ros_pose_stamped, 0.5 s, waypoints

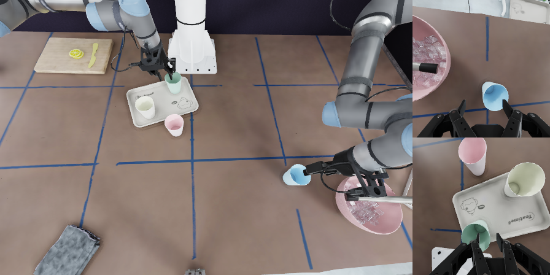R 229 -118 91, 0 14 -99, -2 -99 -14, 46. L 698 428 110, 0 -14 -99, -2 -99 14, 88. Camera 807 3 704, -40 7 -91, 6 100 5
right_pose: {position: {x: 0.2294, y: -0.1180, z: 0.0914}, orientation: {x: -0.997, y: 0.008, z: -0.002, w: 0.070}}
right_gripper: {position: 0.0458}
left_pose: {position: {x: 0.6985, y: 0.4276, z: 0.1104}, orientation: {x: 0.997, y: -0.008, z: 0.001, w: 0.071}}
left_gripper: {position: 0.0880}

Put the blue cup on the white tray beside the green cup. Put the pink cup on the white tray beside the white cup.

right_pose: {position: {x: 0.3883, y: -0.1182, z: 0.1379}, orientation: {x: -0.997, y: 0.008, z: -0.002, w: 0.071}}
right_gripper: {position: 0.0877}
left_pose: {position: {x: 0.6984, y: 0.4276, z: 0.1103}, orientation: {x: 0.997, y: -0.008, z: 0.002, w: 0.071}}
left_gripper: {position: 0.0878}
